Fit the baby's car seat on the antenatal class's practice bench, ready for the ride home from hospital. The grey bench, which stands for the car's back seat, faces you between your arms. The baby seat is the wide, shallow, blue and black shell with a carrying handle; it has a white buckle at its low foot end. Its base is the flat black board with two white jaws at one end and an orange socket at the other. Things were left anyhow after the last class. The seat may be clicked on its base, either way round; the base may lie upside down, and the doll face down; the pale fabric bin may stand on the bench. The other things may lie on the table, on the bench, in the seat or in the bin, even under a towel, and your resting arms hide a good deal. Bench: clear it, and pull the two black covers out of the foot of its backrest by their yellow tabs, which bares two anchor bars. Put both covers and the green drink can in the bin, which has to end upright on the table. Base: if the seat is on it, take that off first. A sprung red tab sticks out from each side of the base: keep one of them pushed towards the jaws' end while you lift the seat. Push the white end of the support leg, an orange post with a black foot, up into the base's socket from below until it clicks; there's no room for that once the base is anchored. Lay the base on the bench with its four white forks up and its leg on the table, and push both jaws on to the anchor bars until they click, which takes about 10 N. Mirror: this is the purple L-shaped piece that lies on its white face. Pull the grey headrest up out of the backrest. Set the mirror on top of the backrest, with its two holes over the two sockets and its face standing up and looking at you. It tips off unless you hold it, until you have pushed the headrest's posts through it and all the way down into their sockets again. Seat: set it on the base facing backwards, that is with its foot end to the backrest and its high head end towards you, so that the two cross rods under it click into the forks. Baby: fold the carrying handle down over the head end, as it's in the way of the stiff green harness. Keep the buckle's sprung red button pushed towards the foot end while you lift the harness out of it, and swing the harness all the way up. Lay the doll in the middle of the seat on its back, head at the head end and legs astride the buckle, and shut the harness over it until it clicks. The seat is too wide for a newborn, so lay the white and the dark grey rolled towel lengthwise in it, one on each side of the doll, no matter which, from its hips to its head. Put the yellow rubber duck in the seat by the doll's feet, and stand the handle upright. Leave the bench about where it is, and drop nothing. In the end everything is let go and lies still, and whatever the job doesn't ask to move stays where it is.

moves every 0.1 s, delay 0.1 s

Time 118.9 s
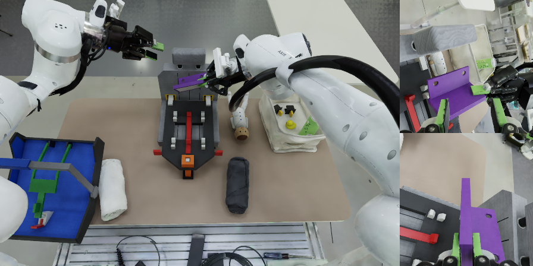C557 R501648399421559518486454588013e589597275 L469627411585548521552418475048e399598279

R499500516487502515490 L498507512516510498505
R499499516487501516490 L498508512516510498505
R500499517488500516490 L499507512517510498517
R500498518488500516490 L499507512517510498513
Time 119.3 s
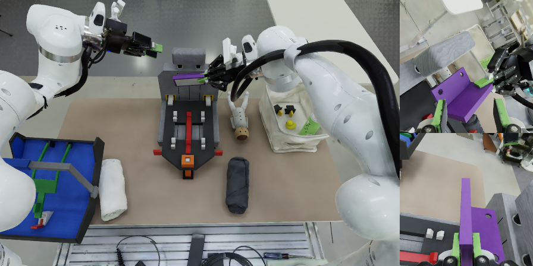C557 R501648406410543510497471596013e587601285 L467630416589542520546427448054e399600284

R499498510493500509490 L500507512517510498511
R498498502498499503490 L500508512517510498500
R497496497 L500508512517510498500
R499498498 L500508511517510498500
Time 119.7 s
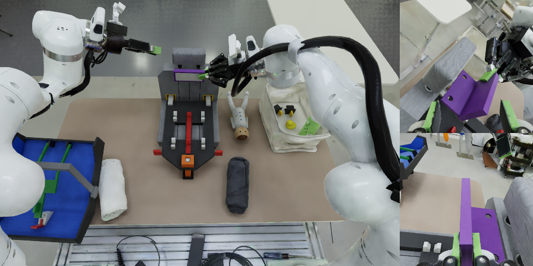C557 R500648410406534507500479598013e587604291 L467634421592536516535443426066e399604291

L500507512517510498500
L500508511516510498500
L500508511516510498500
L500508512517511498500
